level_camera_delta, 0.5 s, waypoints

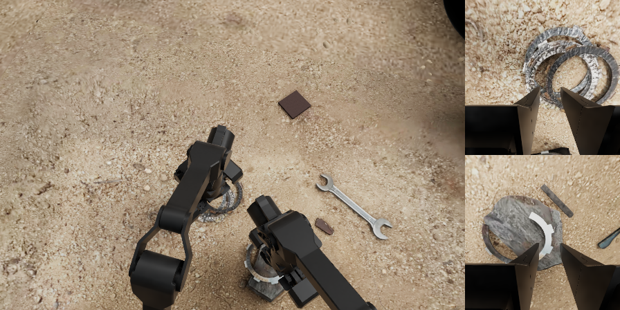R 113 890 136, 6 99 -12, 54 -14 -83, 27. L -63 914 314, -8 100 -3, 70 8 71, 27. Camera 958, 0 90 44, 100 0 0

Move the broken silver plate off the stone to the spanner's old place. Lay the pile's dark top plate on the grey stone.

R500510499499500500501 L500510501500499500499
